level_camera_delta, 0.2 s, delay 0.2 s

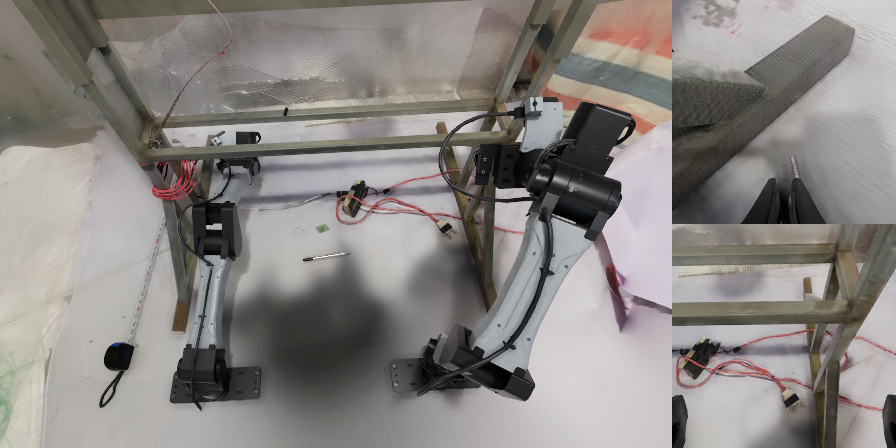R 287 488 436, -3 57 82, 100 0 4, 98. L -379 915 801, -64 52 57, 68 2 74, 8. Camera 927, -1 85 52, 100 2 0

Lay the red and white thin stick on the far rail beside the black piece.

R500500500500500500501 L511507502499504498500
